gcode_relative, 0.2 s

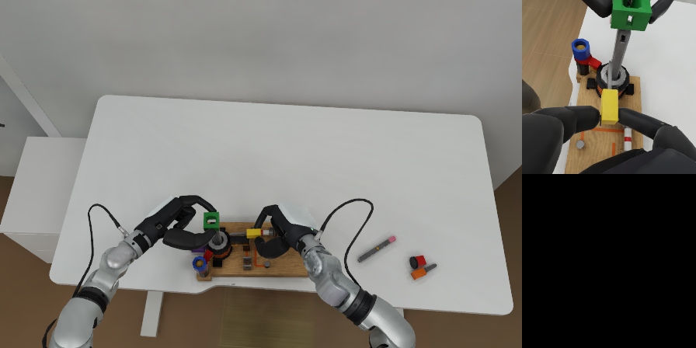R 361 -24 175, 3 70 -71, 99 5 10, 16, tips -11 97 188, -10 127 191, -17 98 120, -37 101 116, -58 103 121. L 374 81 220, 3 -96 -27, 100 4 -4, 37, tips -6 77 200, -5 129 204, 5 92 124, 26 97 121, 46 101 126. Camera -3 -30 1193, 45 0 -89, 0 -100 0

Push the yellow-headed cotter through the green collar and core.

T1 G91 G1 X0.3 Y3.4 Z0.5 A0.1 B-0.2 C0.1 S0.0
T2 G91 G1 X0.0 Y0.0 Z0.0 A0.1 B0.0 C0.1 S0.0
